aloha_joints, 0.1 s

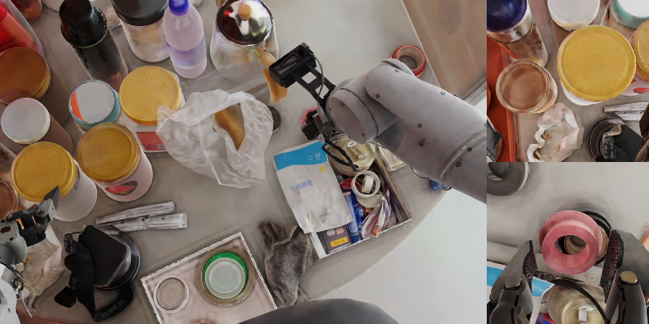R joints -38 -44 29 -87 -29 16 64, 477 -245 48, 28 10 -96, 34 -94 0, 58. L joints 89 -85 -92 -126 79 -7 -64, 456 235 208, 79 -13 -59, -15 -99 0, 121. Camera 190 -16 1019, 25 -8 -96, -31 -95 0
[1.555, -1.492, -1.611, -2.200, 1.380, -0.120, -1.123, 1.00, -0.657, -0.762, 0.501, -1.515, -0.503, 0.279, 1.122, 0.48]

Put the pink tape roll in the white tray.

[1.555, -1.492, -1.611, -2.200, 1.380, -0.120, -1.123, 1.00, -0.645, -0.755, 0.507, -1.528, -0.499, 0.281, 1.143, 0.30]
